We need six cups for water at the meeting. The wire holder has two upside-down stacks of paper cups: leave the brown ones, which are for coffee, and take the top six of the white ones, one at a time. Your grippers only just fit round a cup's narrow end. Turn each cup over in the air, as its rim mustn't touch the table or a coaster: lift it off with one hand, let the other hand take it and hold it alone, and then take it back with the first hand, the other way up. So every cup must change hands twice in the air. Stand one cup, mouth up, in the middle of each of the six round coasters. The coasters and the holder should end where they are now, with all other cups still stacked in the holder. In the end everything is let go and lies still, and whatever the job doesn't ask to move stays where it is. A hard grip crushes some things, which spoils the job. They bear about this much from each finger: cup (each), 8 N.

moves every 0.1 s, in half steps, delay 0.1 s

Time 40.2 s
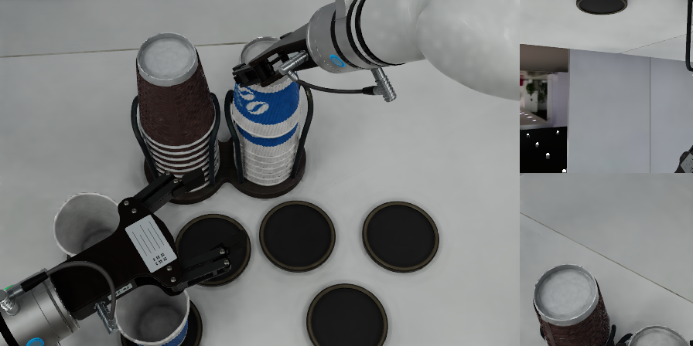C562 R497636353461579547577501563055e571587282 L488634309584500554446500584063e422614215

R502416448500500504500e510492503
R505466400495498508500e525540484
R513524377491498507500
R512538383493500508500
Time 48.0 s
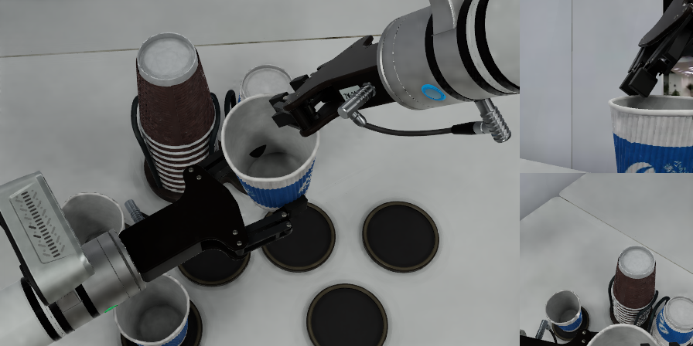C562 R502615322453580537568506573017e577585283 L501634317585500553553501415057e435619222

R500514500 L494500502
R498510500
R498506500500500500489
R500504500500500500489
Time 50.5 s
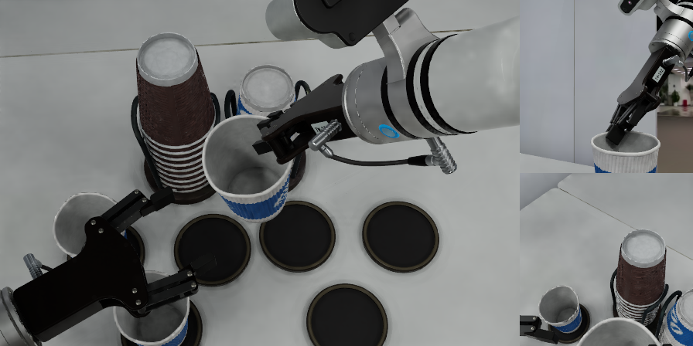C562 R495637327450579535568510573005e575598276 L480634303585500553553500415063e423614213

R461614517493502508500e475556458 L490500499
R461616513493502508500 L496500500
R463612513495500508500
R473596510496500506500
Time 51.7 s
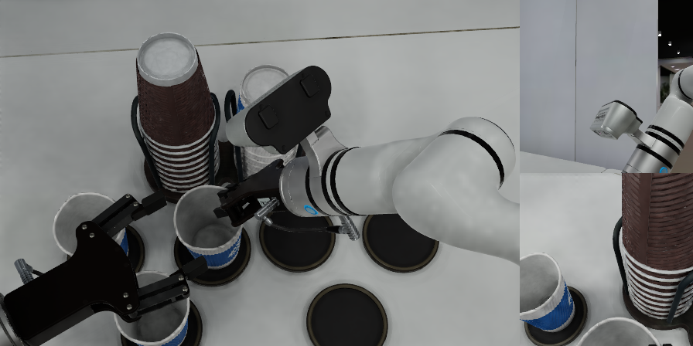C562 R486674331446578532567517572005e570607268 L480634303585500553553500415063e423614212

Re509492509
Re509492509
R502496506
R502498504
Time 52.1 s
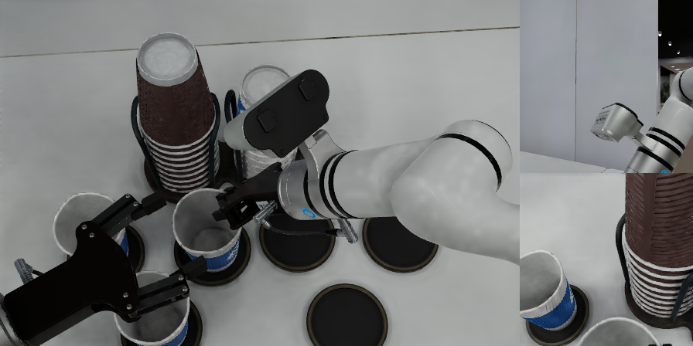C562 R486675330446578532567517572005e571607269 L480634303585500553553500415063e423614212

hold
hold
hold
R500500500500500502514
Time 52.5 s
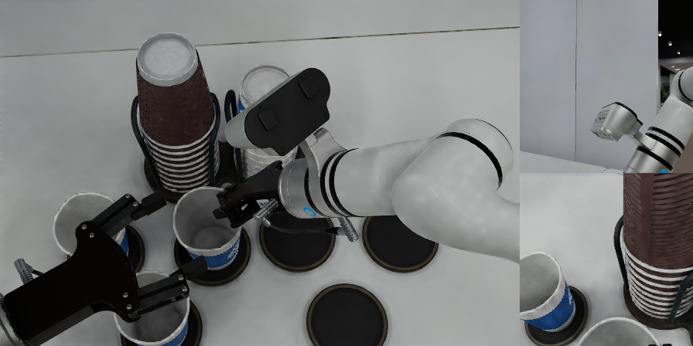C562 R486675331446578532567517572005e571607269 L480634303585500553553500415063e423614212

R500500500500500502512
R502500500500500500508
hold
hold
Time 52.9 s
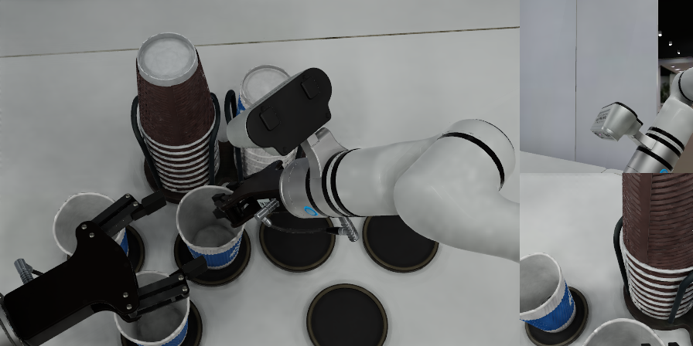C562 R486674331446578532567517572016e571607269 L480634303585500553553500415063e423614212

hold
R500490500
R500480500500502500500
R500452502502504498500 L500500500481500489500
R502432502504502496500 L500500500462500477500
R503402508506502494540e512464533 L500502500444500464500
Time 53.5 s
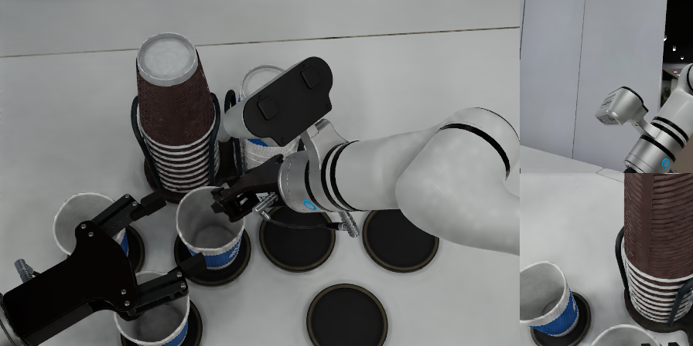C562 R486663330447578534569516571022e572603272 L479634304584500554552476418063e421613212

R507388513507506492540e505452540 L500502500429500455500
R512376529511506493536 L500502500417500448500
R519378539511508491517 L502500500412502444500
R535428571511508491507 L502500498410502444500
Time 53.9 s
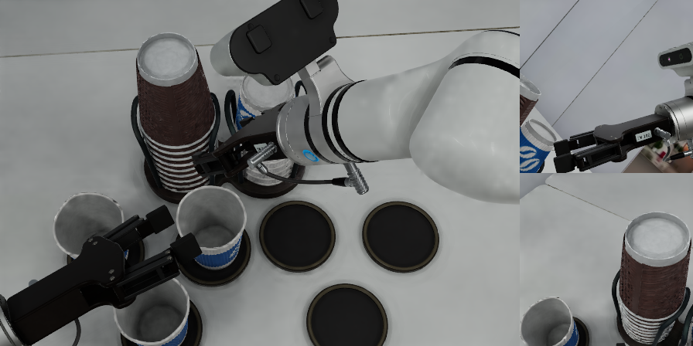C562 R489641337454578541573508568062e572595278 L480634303584499554529416454063e419612212

R544478593511506491500 L500500500410502444500e492494499
R546520585507510492500 L500500500408500443500e494496500
R529528566506508496500e484506497 L504500498408500443500
R516532535e484514493 L502500498410500444500
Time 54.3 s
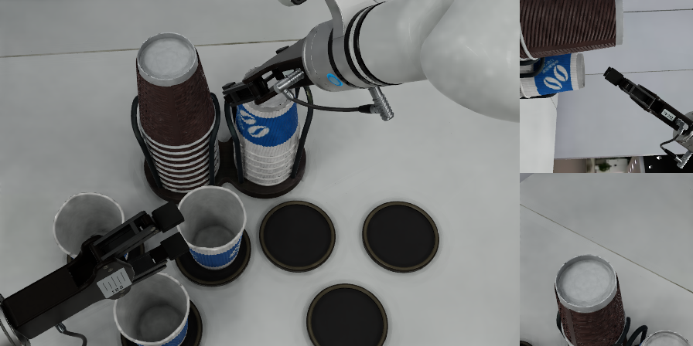C562 R497643352460578547577501564063e571590281 L480634303584500554492401513063e416610212

R503530510500502498500 L498502500410500444500
R496516502 L500502500410502442500
R498506500 L500502500410502442500
L502500500415500448500
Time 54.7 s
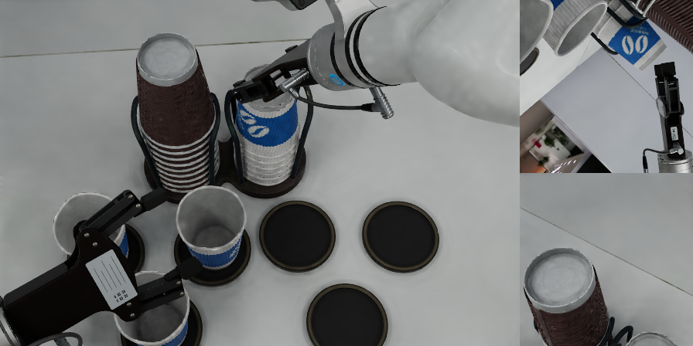C562 R497646353461579548577500563063e570592280 L480634303584500554453453574063e412606213

L502500502423500452500
L500498500441502462500e494494504
L500500500454502473500e498498504
L504500498477502486500
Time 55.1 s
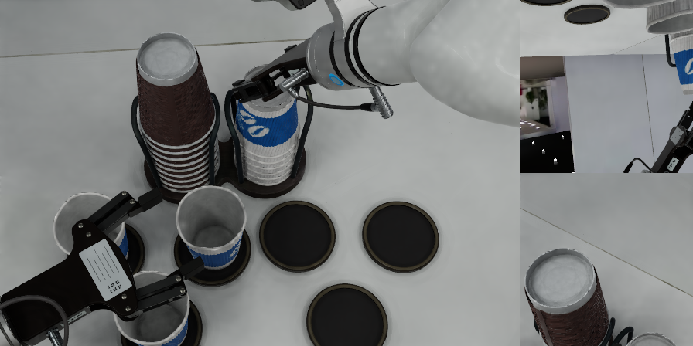C562 R497647353461579548577500563063e570592280 L479634303584500554446498584063e410605214

L504502498
hold
L504500498
L504498498
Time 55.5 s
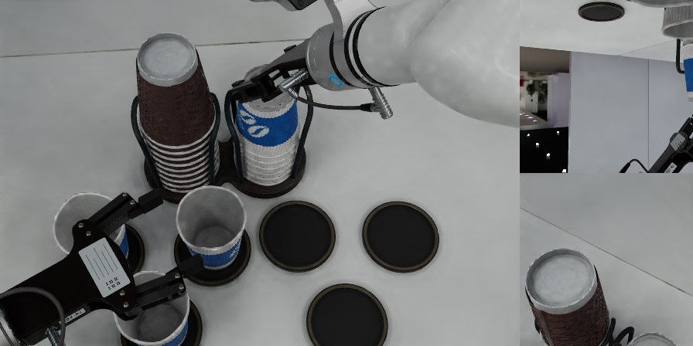C562 R497647353461579548577500563063e570592280 L479634303585500553447500585063e410605214

L504498498
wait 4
R500506500
R498514502
R500522500
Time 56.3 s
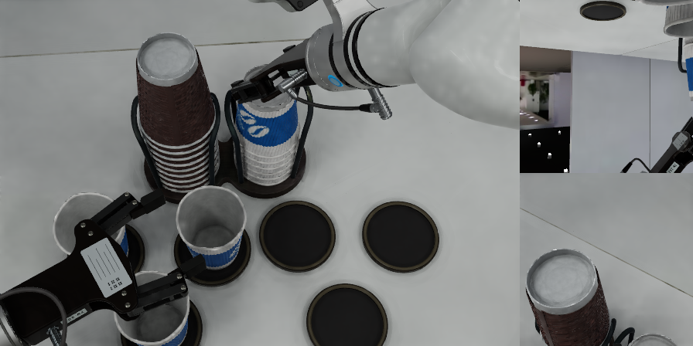C562 R497648354461579548577500564063e570593280 L480634303585500553447500585063e410605214

R500526500
R500524500
R500518500
R500512500
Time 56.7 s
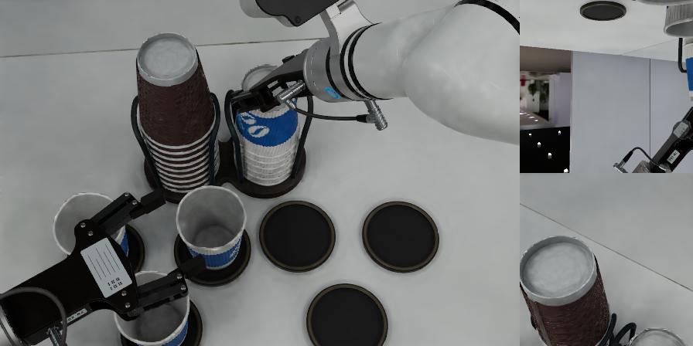C562 R497652354461579548577500564063e569594279 L480634303585500553447500585063e410605214

R502508500
R502504500500500500489
R502502500500500500489
R500502500500500500492
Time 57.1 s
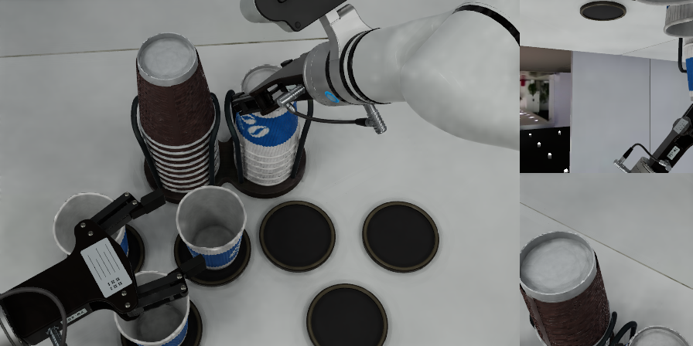C562 R497653354461579548577500564055e569594279 L480634303585500553447500585063e410605214

hold
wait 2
R500490500
R500480500
R500450500
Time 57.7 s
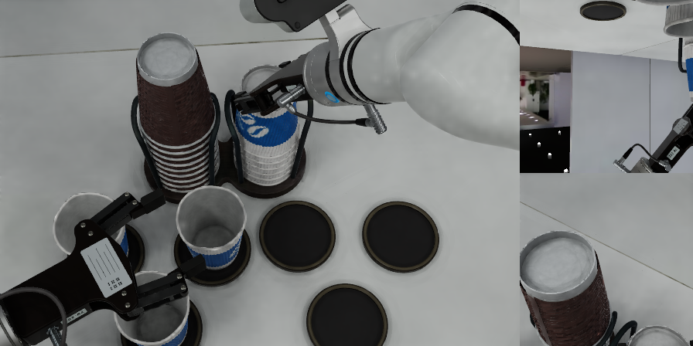C562 R497651353461579548577500564055e569593279 L480634303585500553447500585063e410605214

R502428502
R500396502
R502380498
R502412450498498504500 L506502504
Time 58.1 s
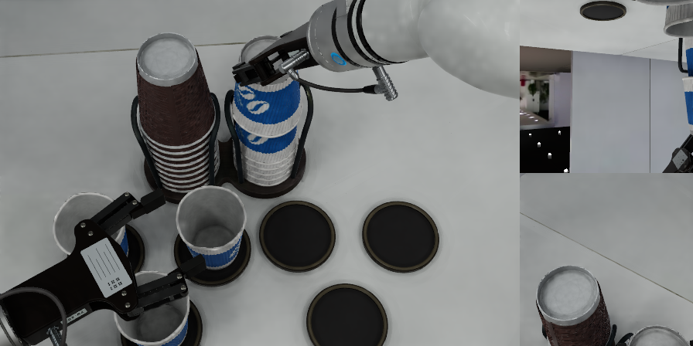C562 R497633353460579547577501564055e571589282 L480634303585500553447500585063e410605215

R507456402495498508500 L512502507
R515506379491500507500e530560468 L527502518
R516524383491500507500e521572457 L538500525
R509532396491498507500 L546498527
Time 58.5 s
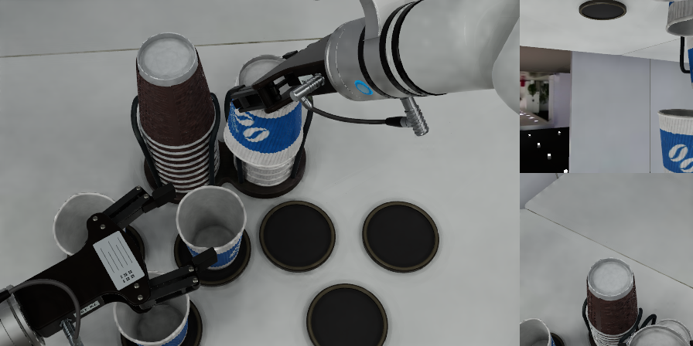C562 R497629331455578544576508564055e575592279 L484634306585500553447500585063e411606216

R506526416494500506500 L546500527
R506518446 L535500520
R503510464498500502500 L521500514
R503504486 L510502507
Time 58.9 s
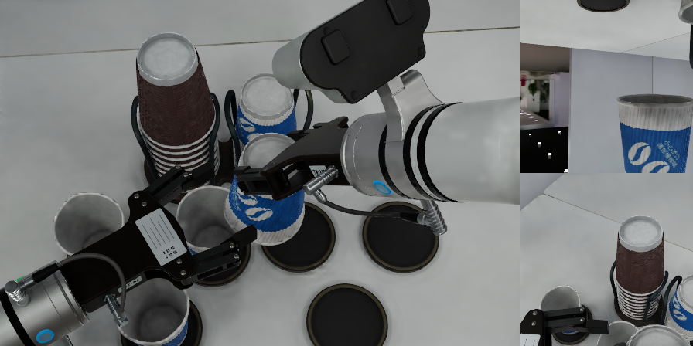C562 R498632318453578542576512564055e577600274 L491633310585500553447500585063e413607220

R502502496 L504502502
hold
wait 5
L510502507
L517504513
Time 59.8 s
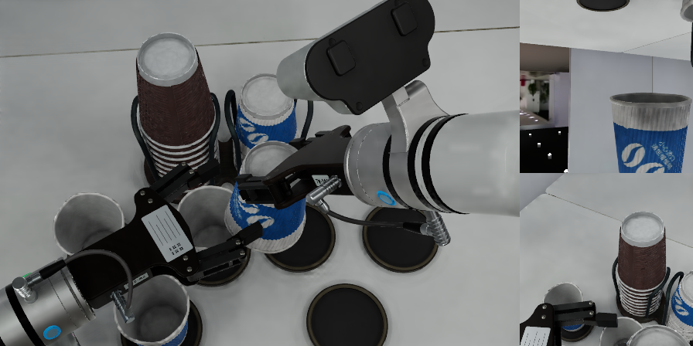C562 R498632318452578541576512564055e578601273 L492634311585500553447500585063e414608221

L531502520
L540500525
L537498521
L525500516
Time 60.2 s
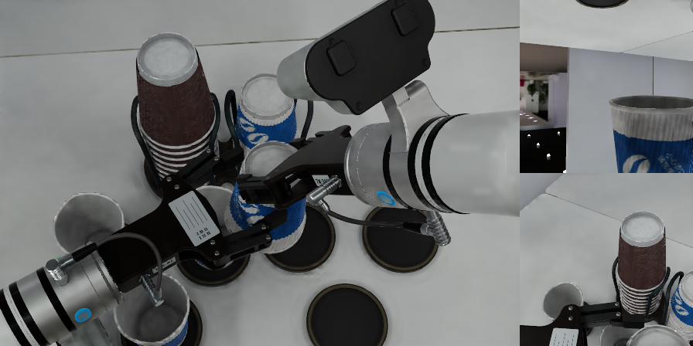C562 R498632318452578541576512564055e578601273 L498634315585500553447500585063e417610224

L515502511
L512500507
L504500502500498500492
L500500502500498500492
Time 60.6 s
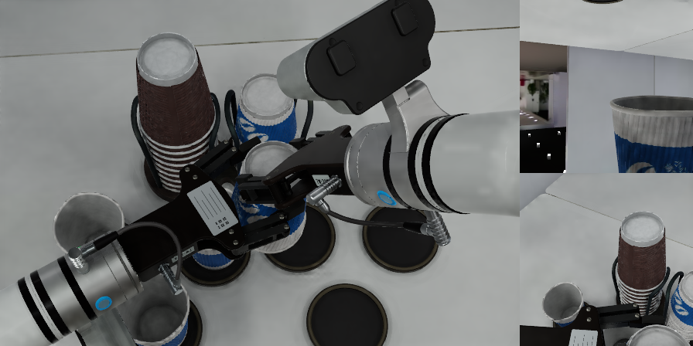C562 R498632318452578541576512564055e578601273 L501634317585500553447500585061e418610226

L500500500500500500494
hold
hold
hold
R500500500500500500509
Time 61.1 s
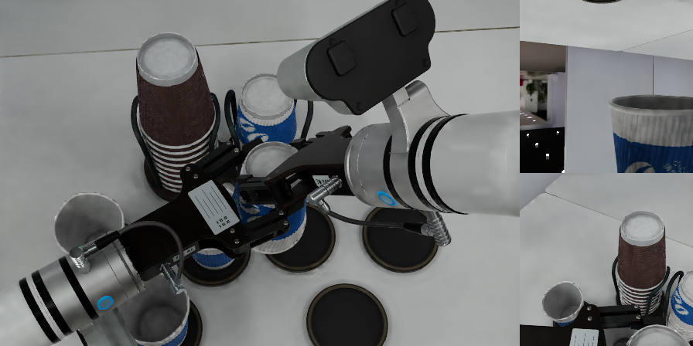C562 R498633318453578541576512564055e578601273 L501634317584500554446500584057e418610226

R500500500500500500509
R500500500500500500507
hold
hold
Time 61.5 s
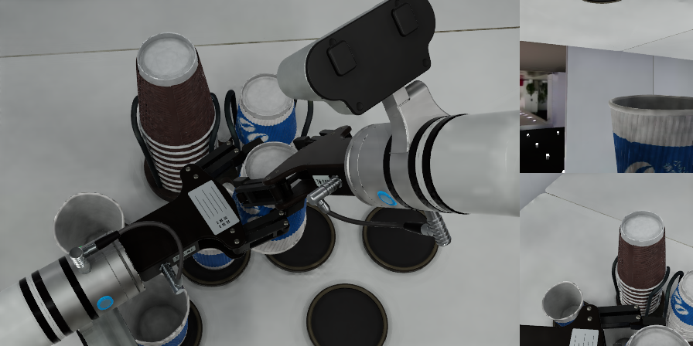C562 R498633318453578541576512564063e578600274 L501634317584500553447500584057e418610226

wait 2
R502486498
R504474498
R510444501
R514420503502500496500
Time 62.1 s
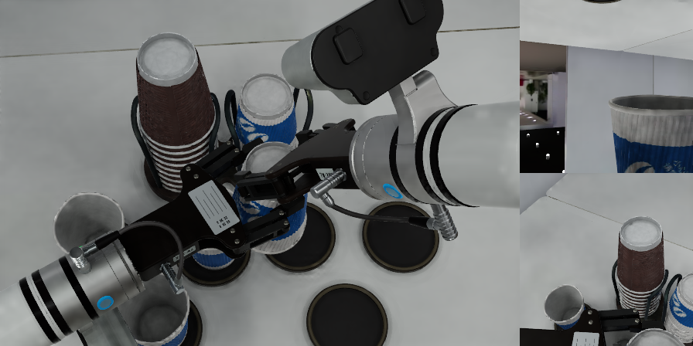C562 R500627317452578541576513564063e577596277 L501634317585500553447500585057e419610226

R511408515505500492460 L500500500519500511500
R507408519507500488460 L500500500538500525500
R505432516505500490465 L498500502558498536500
R501456510504500494484 L500500500571498543500
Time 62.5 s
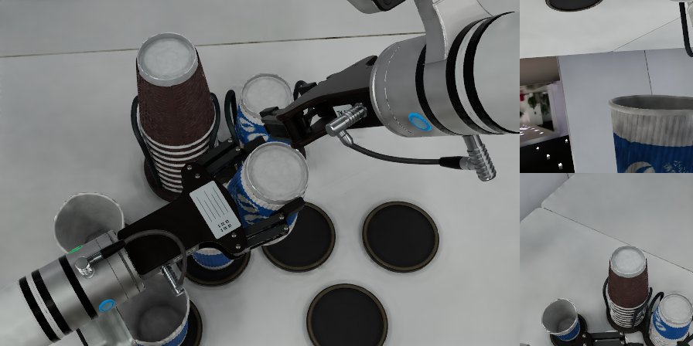C562 R501609321457579544577506563020e573584284 L500634317585501553451460578057e421612225

R504482504502500496494 L500500500581500550500
R502494500 L500500500588500556500
L500500500592498557500
L502500498590500556500e535520488
